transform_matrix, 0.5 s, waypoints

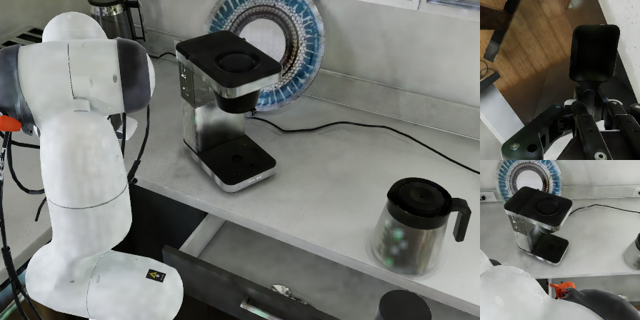R -98 491 45, -2 -3 -100, -51 86 -2, 19. Camera 193 -501 909, 4 78 -63, 100 -5 0
matrix: -0.862 -0.507 -0.017 -0.098 -0.507 0.862 -0.028 0.491 0.029 -0.016 -0.999 0.045; gripper: 0.019

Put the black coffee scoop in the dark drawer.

matrix: -0.999 0.042 -0.006 0.100 0.042 0.999 -0.003 0.384 0.006 -0.003 -1.000 0.055; gripper: 0.000
